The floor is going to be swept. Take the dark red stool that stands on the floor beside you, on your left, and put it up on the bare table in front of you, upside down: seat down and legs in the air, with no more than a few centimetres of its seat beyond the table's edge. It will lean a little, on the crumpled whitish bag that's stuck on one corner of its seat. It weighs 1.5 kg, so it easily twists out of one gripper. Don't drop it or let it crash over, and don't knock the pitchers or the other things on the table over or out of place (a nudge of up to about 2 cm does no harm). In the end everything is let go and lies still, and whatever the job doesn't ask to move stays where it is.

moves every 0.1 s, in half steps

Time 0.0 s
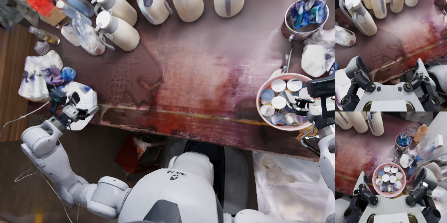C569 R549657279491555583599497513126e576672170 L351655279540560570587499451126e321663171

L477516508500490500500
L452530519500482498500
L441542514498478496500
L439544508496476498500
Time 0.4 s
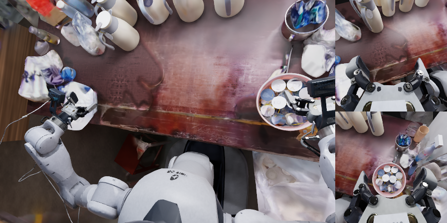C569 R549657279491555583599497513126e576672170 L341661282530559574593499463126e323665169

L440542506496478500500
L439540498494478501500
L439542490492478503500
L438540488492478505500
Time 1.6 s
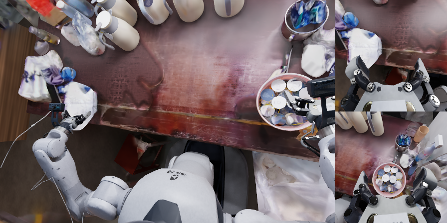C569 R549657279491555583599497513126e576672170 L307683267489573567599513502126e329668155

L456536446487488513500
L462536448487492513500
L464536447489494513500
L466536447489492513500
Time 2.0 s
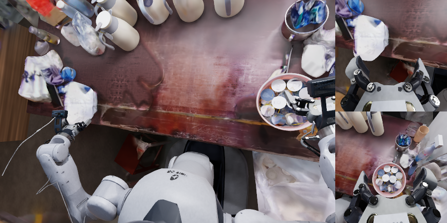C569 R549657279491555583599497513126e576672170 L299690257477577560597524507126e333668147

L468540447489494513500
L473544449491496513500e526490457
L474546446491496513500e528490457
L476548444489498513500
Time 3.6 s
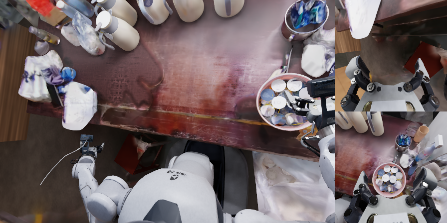C569 R549657279491555583599497513126e576672170 L284732221454572551583556496126e358671126

L504568459496506504500
L508570459496506502500
L510568459496508504500
L514568458496508502500e523508494
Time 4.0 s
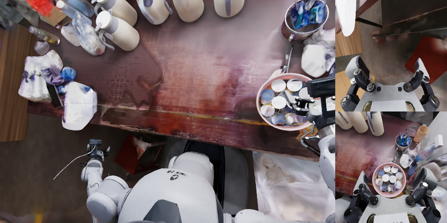C569 R549657279491555583599497513126e576672170 L285743215454571553580559491126e361671124

L516568458496508502500e522510496
L520564462498508502500
L524564461496510500500
L524564459496510500500
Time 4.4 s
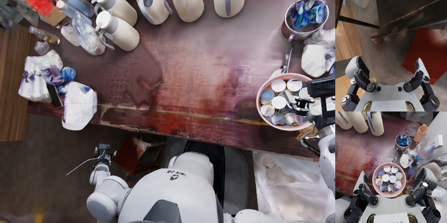C569 R549657279491555583599497513126e576672170 L289756208457571555578561483126e365672123

L528560455494510501500
L533558452494510499500
L534556454494510499500
L537552452494510499500
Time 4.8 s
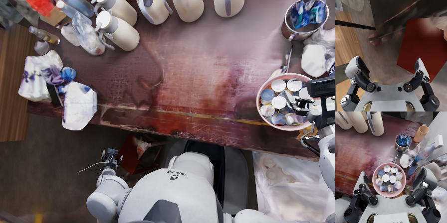C569 R549657279491555583599497513126e576672170 L296768199461573557575560474126e366672123

L543548451494512497500
L541544452492512497500
L523528470494506499500e516506496
L522520476496504498500e518506496
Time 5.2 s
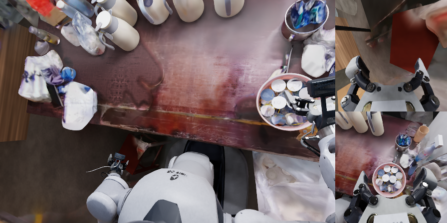C569 R549657279491555583599497513126e576672170 L303775192466576556574558466126e368671122

L524516477498506498500
L525518473496506498500
L521518474496504498500
L514512482
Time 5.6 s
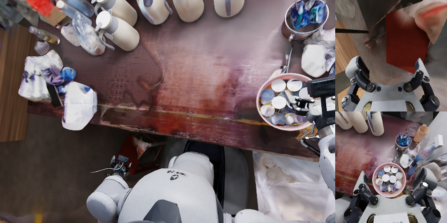C569 R549657279491555583599497513126e576672170 L307778188469577556573557462126e370671121

L511508485498502498500
L511508487
L511508487498502500500e516506498
L511506489498502500500e518508498
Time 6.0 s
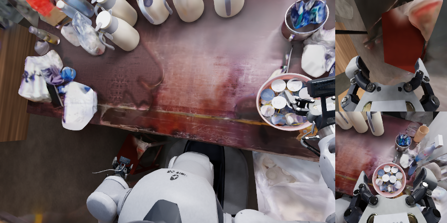C569 R549657279491555583599497513126e576672170 L309780186471578556573556460126e371671121

L505504491498502498500
L505502493
L505502491
L505504491
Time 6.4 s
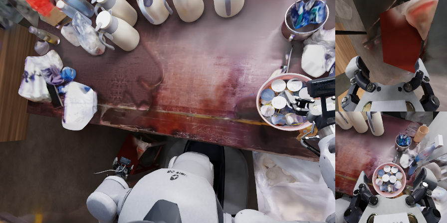C569 R549657279491555583599497513126e576672170 L310780185472578556573555459126e372671120

L503504494
L502502496e510506501
Le510506501
hold
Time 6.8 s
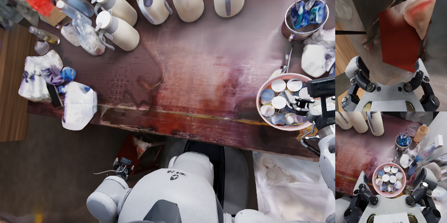C569 R549657279491555583599497513126e576672170 L311781184472578555573555459126e373672121

hold
hold
L510526497
L522554496
L530572495
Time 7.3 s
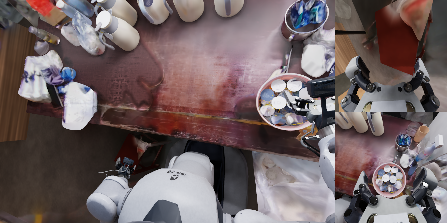C569 R549657279491555583599497513126e576672170 L313787184471578555572556459126e373676123

L528572495500502500500
L520572498502502504500
L514570503505500508500
L510548503
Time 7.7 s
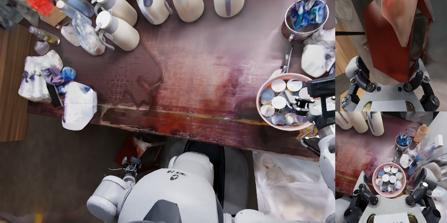C569 R549657279491555583599497513126e576672170 L315800183469576557570559460126e373685129

L503538506505500506500
L493536507507502511500
L497540508505500512500
L497534506505500510500
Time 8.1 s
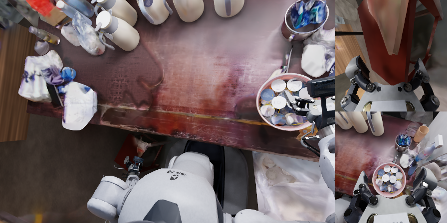C569 R549657279491555583599497513126e576672170 L314806184463571560565566462126e373691135

L503520506
L496512504502500504500
L491508509505500508500
L491510509503500508500
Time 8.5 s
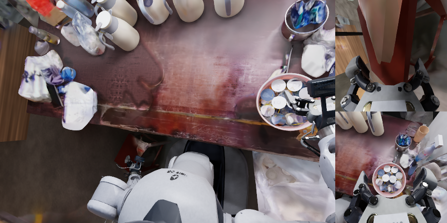C569 R549657279491555583599497513126e576672170 L313809186460567563561571465126e373695140

L493508509503500506500
L493506509502500504500
L493506507502500504500
L493504507503500506500
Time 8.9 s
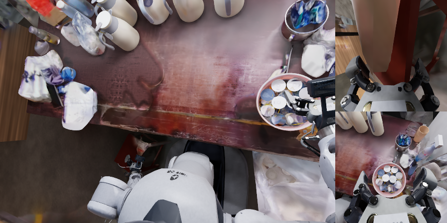C569 R549657279491555583599497513126e576672170 L312810187458564564559573466126e372697143

L493504507503500506500
L495502507
L495500507
L497498506
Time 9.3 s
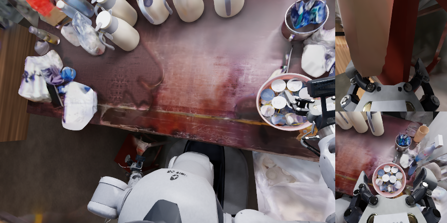C569 R549657279491555583599497513126e576672170 L311811187456563564558574466126e372699145

L497498506
L497498506
L497498506
L498498504
hold
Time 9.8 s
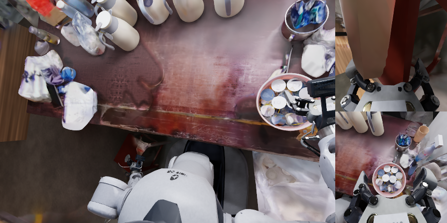C569 R549657279491555583599497513126e576672170 L311811187456563564558575466126e371699145

hold
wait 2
L500500500500500500460
L500500500500500500460
L500500500500500500460
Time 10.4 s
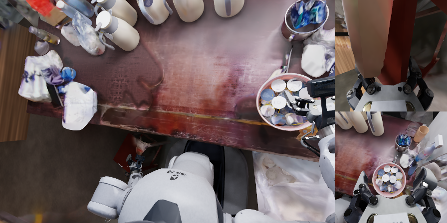C569 R549657279491555583599497513126e576672170 L311811187456563564557575466088e371699145

L500500500500500500460
L500500500500500500460
L500500500500500500460
L506506495500500498460
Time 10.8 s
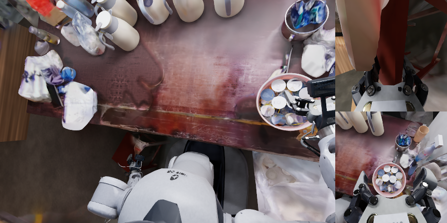C569 R549657279491555583599497513126e576672170 L310810188456562565556576467063e371699145

L506506495500500498460
L504504496500500498460
L479482512503500506490
L452458527507502513490
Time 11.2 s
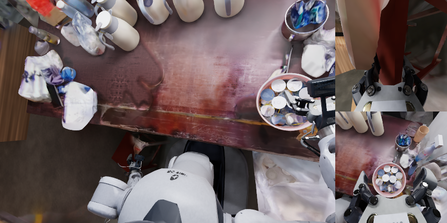C569 R549657279491555583599497513126e576672170 L308808190455560566555577468056e371699146

L439448536512502519460
L439452530512500521460
L448462525512498519460
L448466525512498519464
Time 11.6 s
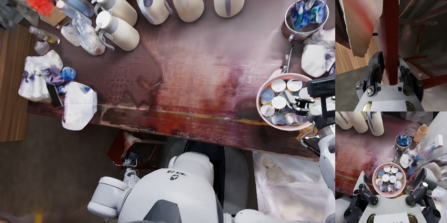C569 R549657279491555583599497513126e576672170 L297800196448548571544586474032e368699148

L442464524510494517468
L438462522507490513471
L431446513510480515473
L426432507510474519476
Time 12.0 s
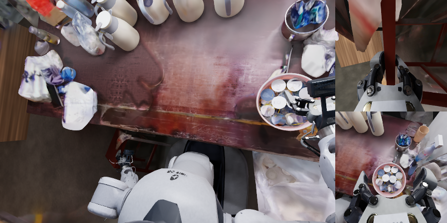C569 R549657279491555583599497513126e576672170 L286794198437541566539590482025e367700150

L429420495510472519476
L434416483508470515475
L431400471508466515490
L428388463506464516490e507466449
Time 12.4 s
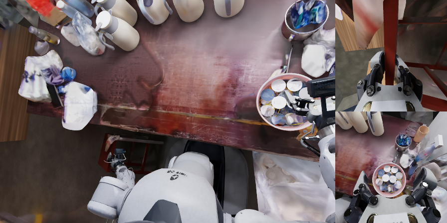C569 R549657279491555583599497513126e576672170 L274780192420534549535593493026e370696142

L426382461506466516490e499462452
L430382465505468514490
L434380468505468512490
L432376467503468514490
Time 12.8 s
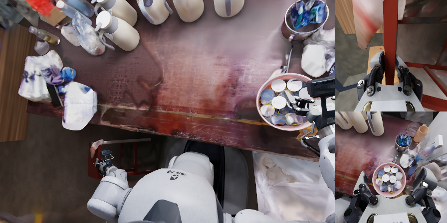C569 R549657279491555583599497513126e576672170 L263764184410531529533595501026e371691135

L432370469502470516490
L435368472503470514490
L436364484503474514490
L437358492502476516490
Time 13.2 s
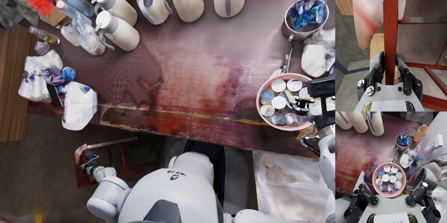C569 R549657279491555583599497513126e576672170 L252744177404528507528596507026e369688133

L442354500500478518490e457474494
L444354502500478518490e452474499
L449356511498482516490
L451356515498482516490
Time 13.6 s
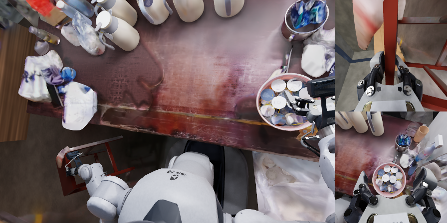C569 R549657279491555583599497513126e576672170 L242718175403521488520598509026e360683133

L454352519498484516490
L458352520498484516490
L462352526498486516490
L465354528498486516490
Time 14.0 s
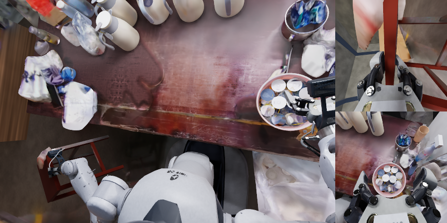C569 R549657279491555583599497513126e576672170 L235694178404515475514599507026e350680138

L467354528497486514490e435466531
L468354525497486514490e433462537
L470354521493486515490
L472356517493484515490
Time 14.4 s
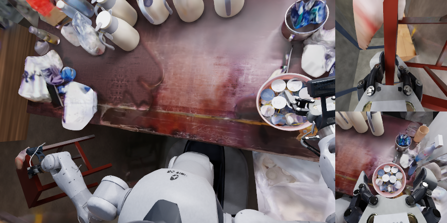C569 R549657279491555583599497513126e576672170 L229672182407510465509599504026e339675144

L474360519495484515490
L476360523495484515490
L478360522495484513490
L480362522495486511490e455470575
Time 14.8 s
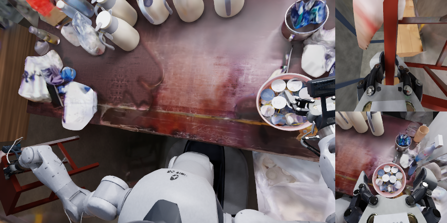C569 R549657279491555583599497513126e576672170 L224648186411503454504600500026e327666156

L482364524495488511490e462470578
L487366525499488510490
L489366533499492510490
L492364539499494508490
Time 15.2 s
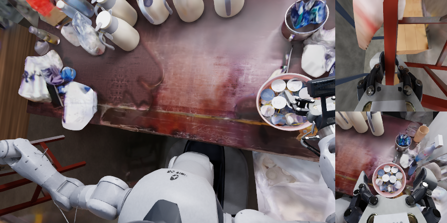C569 R549657279491555583599497513126e576672170 L220624191415500448501600498026e320658170

L497376549499500506490e480448576
L501388554501506506490e487454572
L503416548504508504490
L506432540502506504490
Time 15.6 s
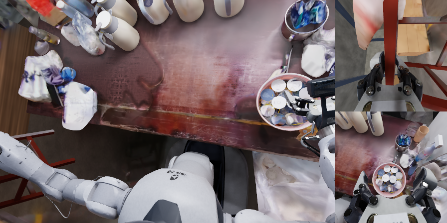C569 R549657279491555583599497513126e576672170 L219604201413500451501600498026e317648183

L506456519
L507474509
L506484503
L506482503
L506482503
L509482505
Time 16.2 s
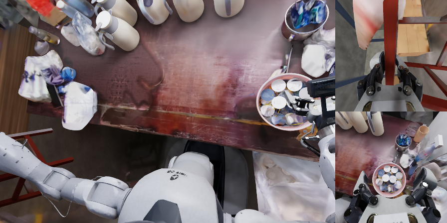C569 R549657279491555583599497513126e576672170 L219602202413500451501600498026e317646185

L507484505
L504488504
L502494502
hold
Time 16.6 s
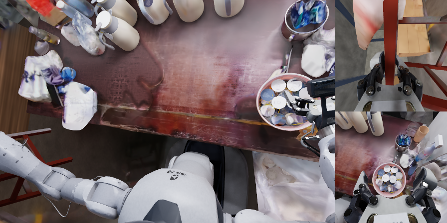C569 R549657279491555583599497513126e576672170 L219600202413499451499600498026e317645185

hold
R503516510498502500475 L507484527502508500490
R504534518496506500475 L511470553504516498490
R506542521496506500485e509474487 L513460567504522498490
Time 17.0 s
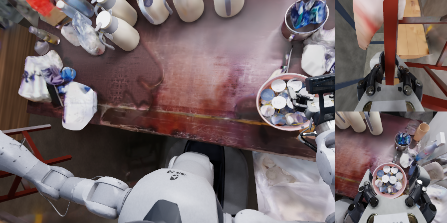C569 R549661281492555583599498511103e576672170 L221596209409500457500600500026e317643187

R502538520496506498500e511464487 L515462565504522498490
R504540518492506497500 L514470561506520495490
R500536518494504497500 L514470561506520495490
R498528518498506498500 L515472565504522496490
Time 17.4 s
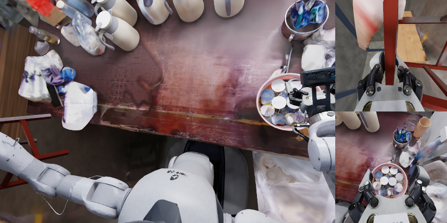C569 R549669285497559581600496506102e577668170 L224589223404503472502600502026e317638191

R492526519498504498500 L515478565503522494490
R490526517496502498500 L517480565505522493490
R489524515496504498500 L521482566505524493490
R487520515496504496500 L523488568503526492490
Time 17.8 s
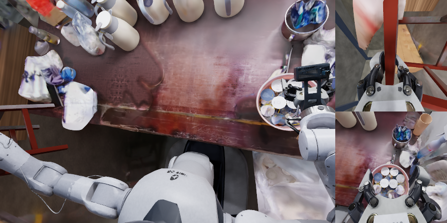C569 R548674288501560580600494503102e576671174 L228585236401508488508600504026e318634194

R483518514e498500522 L523490564503526492490
R481516514498500496500e498498518 L525492564505526491490
R483516514497502494500 L529496565505528491490
R481514512 L526496558505526491490
